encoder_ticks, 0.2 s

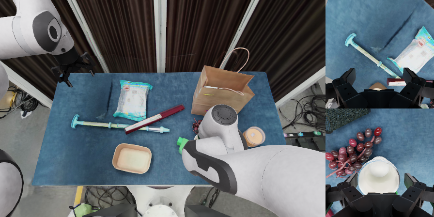R joints 18 -3 -9 -161 -2 158 57, 366 -184 83, 0 0 -100, -100 0 0, 85. L joints 15 15 -9 -103 -1 106 -75, 573 315 258, -19 -7 -98, 60 -80 -5, 85. Camera 175 -19 872, 41 1 -91, 2 -100 -1
2256,2013,1951,213,2028,3848,2693,85,2224,2220,1950,879,2039,3259,1198,85

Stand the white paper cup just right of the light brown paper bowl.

2259,2046,1952,224,2040,3868,2684,85,2224,2220,1950,879,2039,3259,1198,85
